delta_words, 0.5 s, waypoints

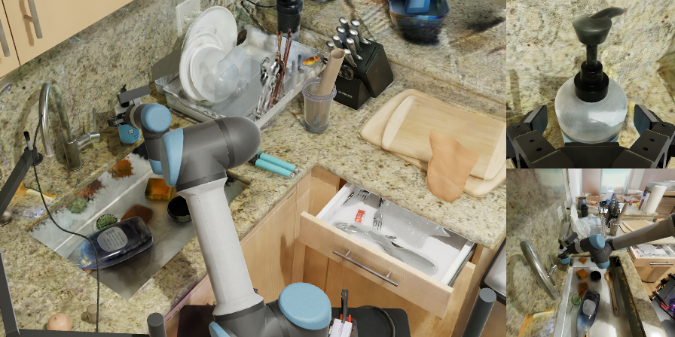R -380 1309 1634, -44 54 72, 85 0 52, 85. Camera 1563, 0 68 73, 100 0 0

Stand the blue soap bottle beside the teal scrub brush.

R left 7 down 4 away 11 tipaway 0 open 1
